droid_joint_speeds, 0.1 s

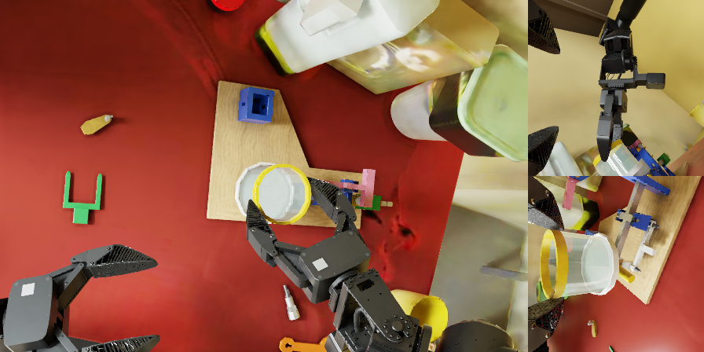R joints 63 -160 -38 -125 58 17 39, 448 45 148, 57 43 -70, -61 79 -1, 81. L joints 41 45 5 -115 -101 -1 62, 283 174 229, 44 -83 34, 76 14 -64, 88. Camera 366 336 868, 12 -35 -93, 28 -89 37

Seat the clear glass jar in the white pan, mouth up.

[0.02, 0.00, 0.00, 0.00, 0.00, 0.02, 0.01, 0.56, 0.00, 0.00, 0.00, 0.00, 0.00, 0.00, 0.00, 0.04]
